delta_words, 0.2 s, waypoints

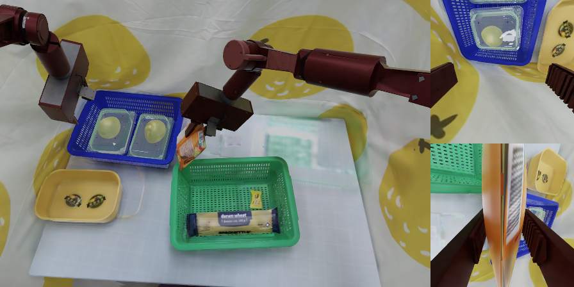R -57 668 436, -52 85 -9, -84 -53 -8, 33. L -359 592 480, -21 95 24, -12 21 -97, 92. Camera 890, 0 86 52, 100 0 0

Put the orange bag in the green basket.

R right 8 up 3 near 45 ccw 1 tipleft 3 close 4 L right 0 close 1
